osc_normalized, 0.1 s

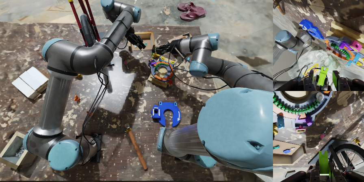R 565 -120 223, 35 73 -59, -72 61 32, 20. L 608 -45 201, -72 -66 -20, 63 -50 -59, 42. Camera 82 12 780, 36 -3 -93, -1 -100 2

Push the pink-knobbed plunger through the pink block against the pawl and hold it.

[0.000, 0.000, 0.000, 0.000, 0.000, 0.000, 1.00, 0.009, 0.041, 0.000, 0.173, 0.059, 0.018, 0.03]
